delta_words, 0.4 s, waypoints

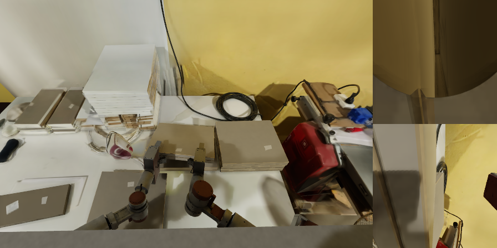R 61 742 444, 15 37 92, 4 -93 37, 84. L -150 777 485, 13 34 93, -5 94 -34, 80. Base. Head 0 50. Camera 909, -1 76 65, 100 1 0

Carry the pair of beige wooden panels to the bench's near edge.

R right 0 L away 3 close 40 B500500500 E500499
